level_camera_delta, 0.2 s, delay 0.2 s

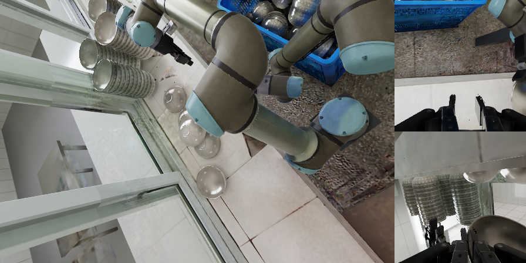R -438 791 252, -97 -20 17, -14 -15 -98, 7. L -553 748 350, 21 94 -25, 61 -33 -72, 30. Camera 879, -56 83 5, 83 56 0

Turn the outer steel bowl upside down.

R502571511551517519493 L500500500500500500499
